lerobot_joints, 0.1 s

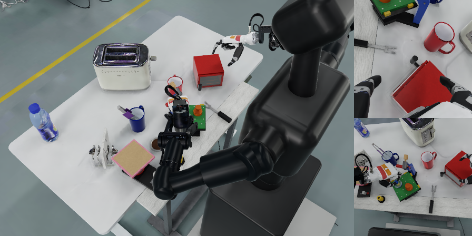R joints 18 -67 45 103 -72 -7 -3, 404 -278 199, 19 64 -74, 97 1 26, 81, tips -15 81 203, -18 183 213, -23 117 143, -43 121 142, -62 127 142. L joints -47 27 -27 -102 107 -28 19, 359 36 139, -18 -18 -97, 72 -70 0, 15, tips 1 128 182, 6 169 182, 14 135 130, 34 139 128, 53 146 128. Camera -84 644 1135, 37 -46 -81, -78 -63 0
{"right_j1.pos": 18.1, "right_j2.pos": -67.4, "right_j3.pos": 44.7, "right_j4.pos": 102.6, "right_j5.pos": -72.0, "right_j6.pos": -7.4, "right_j7.pos": -2.9, "right_grip.pos": 77, "right_thumb_x.pos": -15.2, "right_thumb_y.pos": 80.8, "right_thumb_z.pos": 203.0, "right_index_x.pos": -18.0, "right_index_y.pos": 183.0, "right_index_z.pos": 212.6, "right_middle_x.pos": -22.6, "right_middle_y.pos": 116.7, "right_middle_z.pos": 143.0, "right_ring_x.pos": -43.0, "right_ring_y.pos": 121.4, "right_ring_z.pos": 142.4, "right_little_x.pos": -61.7, "right_little_y.pos": 127.1, "right_little_z.pos": 142.1, "left_j1.pos": -46.7, "left_j2.pos": 27.0, "left_j3.pos": -26.9, "left_j4.pos": -101.9, "left_j5.pos": 106.5, "left_j6.pos": -27.6, "left_j7.pos": 19.5, "left_grip.pos": 16, "left_thumb_x.pos": 0.9, "left_thumb_y.pos": 128.1, "left_thumb_z.pos": 181.7, "left_index_x.pos": 6.4, "left_index_y.pos": 169.5, "left_index_z.pos": 182.2, "left_middle_x.pos": 14.3, "left_middle_y.pos": 134.6, "left_middle_z.pos": 130.1, "left_ring_x.pos": 34.2, "left_ring_y.pos": 139.0, "left_ring_z.pos": 128.3, "left_little_x.pos": 53.1, "left_little_y.pos": 146.4, "left_little_z.pos": 127.6}

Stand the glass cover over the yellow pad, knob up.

{"right_j1.pos": 18.1, "right_j2.pos": -67.4, "right_j3.pos": 44.7, "right_j4.pos": 102.6, "right_j5.pos": -72.0, "right_j6.pos": -7.4, "right_j7.pos": -2.9, "right_grip.pos": 81, "right_thumb_x.pos": -15.3, "right_thumb_y.pos": 81.1, "right_thumb_z.pos": 203.0, "right_index_x.pos": -18.0, "right_index_y.pos": 182.9, "right_index_z.pos": 212.6, "right_middle_x.pos": -22.6, "right_middle_y.pos": 116.7, "right_middle_z.pos": 143.0, "right_ring_x.pos": -43.0, "right_ring_y.pos": 121.4, "right_ring_z.pos": 142.4, "right_little_x.pos": -61.7, "right_little_y.pos": 127.1, "right_little_z.pos": 142.1, "left_j1.pos": -46.1, "left_j2.pos": 26.6, "left_j3.pos": -26.3, "left_j4.pos": -101.2, "left_j5.pos": 107.4, "left_j6.pos": -26.7, "left_j7.pos": 19.1, "left_grip.pos": 0, "left_thumb_x.pos": 0.9, "left_thumb_y.pos": 128.0, "left_thumb_z.pos": 181.7, "left_index_x.pos": 6.4, "left_index_y.pos": 169.3, "left_index_z.pos": 182.2, "left_middle_x.pos": 14.3, "left_middle_y.pos": 134.6, "left_middle_z.pos": 130.1, "left_ring_x.pos": 34.2, "left_ring_y.pos": 139.0, "left_ring_z.pos": 128.3, "left_little_x.pos": 53.1, "left_little_y.pos": 146.4, "left_little_z.pos": 127.4}
